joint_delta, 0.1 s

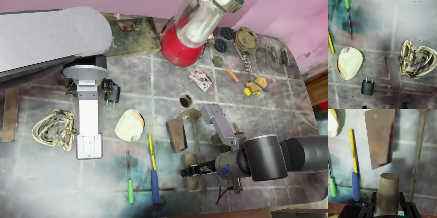R joints 68 54 -102 -136 147 3 -76, 192 -114 79, 0 7 -100, 1 -100 -7, 43. L joints -100 50 117 -110 22 -25 -54, 391 143 133, 17 -14 -97, 1 99 -14, 70. Camera 150 200 703, 31 -36 -88, -12 -93 34

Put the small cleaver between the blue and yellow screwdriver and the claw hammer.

R447422479508433363473457 L500500500500500500500501
